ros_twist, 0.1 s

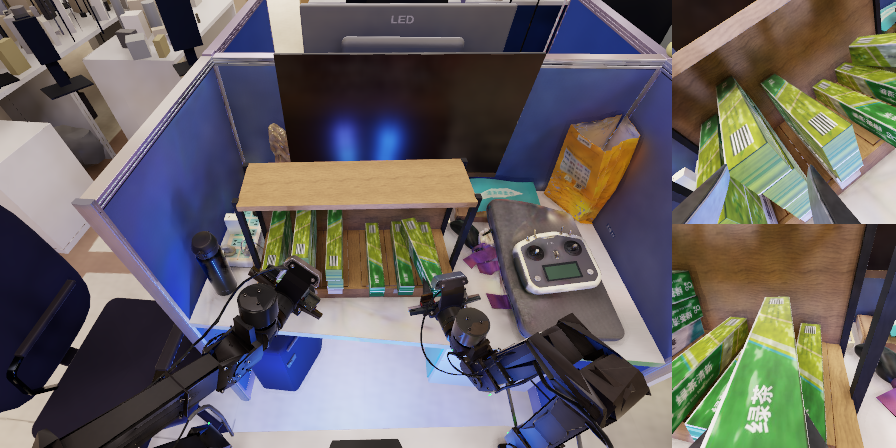R 361 -181 132, 98 17 -10, 17 -98 1, 33. L 331 126 232, 91 -34 -23, -41 -80 -45, 53. Camera -84 36 849, 66 1 -75, -1 -100 -3

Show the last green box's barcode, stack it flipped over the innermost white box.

right_twist: {linear: {x: -0.019, y: 0.004, z: 0.006}, angular: {x: 0.22, y: 0.05, z: 0.23}}
right_gripper: {position: 0.022}
left_twist: {linear: {x: -0.010, y: -0.004, z: -0.007}, angular: {x: 0.13, y: -0.06, z: -0.09}}
left_gripper: {position: 0.054}
